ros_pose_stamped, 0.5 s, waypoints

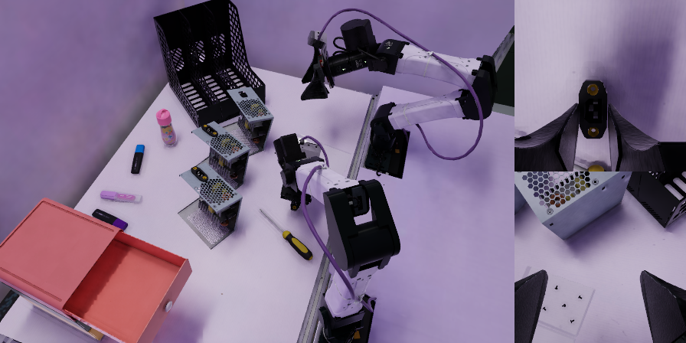R 266 -278 188, 87 28 -40, 24 -96 -13, 82. L 189 5 46, 2 -52 -85, -100 -4 0, 24. Camera 84 595 942, 21 -57 -80, -94 -35 0
right_pose: {position: {x: 0.2657, y: -0.2775, z: 0.1881}, orientation: {x: -0.834, y: -0.068, z: -0.533, w: 0.123}}
right_gripper: {position: 0.0824}
left_pose: {position: {x: 0.1895, y: 0.0046, z: 0.0465}, orientation: {x: 0.694, y: -0.666, z: 0.196, w: 0.190}}
left_gripper: {position: 0.0242}

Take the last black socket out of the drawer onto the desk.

left_pose: {position: {x: 0.1858, y: -0.0038, z: 0.0453}, orientation: {x: 0.678, y: -0.673, z: 0.210, w: 0.210}}
left_gripper: {position: 0.0176}
